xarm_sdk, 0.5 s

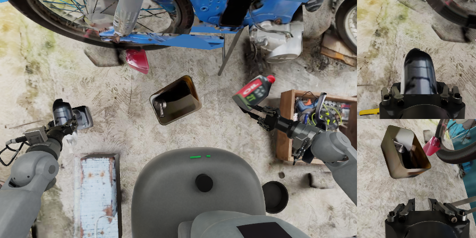R 379 -192 243, 46 58 -67, 81 2 58, 27. L 340 528 189, 49 11 -86, 22 -97 0, 68. Camera 298 201 1021, 5 -13 -99, 0 -99 13
right.set_servo_cartesian([379.0, -191.7, 242.9, 139.2, -27.5, 113.1])
right.set_gripper_position(237)
left.set_servo_cartesian([340.2, 528.2, 188.8, 179.8, -30.3, 13.0])
left.set_gripper_position(597)

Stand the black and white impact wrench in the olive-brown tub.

right.set_servo_cartesian([379.1, -191.7, 243.0, 139.2, -27.5, 113.1])
right.set_gripper_position(245)
left.set_servo_cartesian([339.2, 524.9, 206.2, 180.9, -30.0, 11.8])
left.set_gripper_position(236)
